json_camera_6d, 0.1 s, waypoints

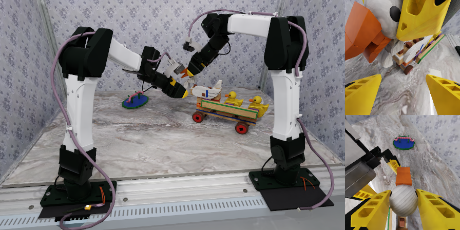R 85 -187 893, -54 55 64, 45 -46 77, 47. L 37 -106 897, 84 30 46, 32 41 -86, 87. Camera 510, 0 -87 -50
{"right": {"position": [0.085, -0.187, 0.893], "rotation": [-0.712, -0.703, -0.001, 0.449, -0.457, 0.768], "gripper": 0.047}, "left": {"position": [0.037, -0.106, 0.897], "rotation": [0.445, -0.861, -0.245, 0.318, 0.408, -0.856], "gripper": 0.087}}

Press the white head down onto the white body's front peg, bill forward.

{"right": {"position": [0.087, -0.184, 0.891], "rotation": [-0.710, -0.704, 0.026, 0.460, -0.435, 0.774], "gripper": 0.004}, "left": {"position": [0.036, -0.111, 0.900], "rotation": [0.439, -0.854, -0.280, 0.338, 0.446, -0.829], "gripper": 0.087}}
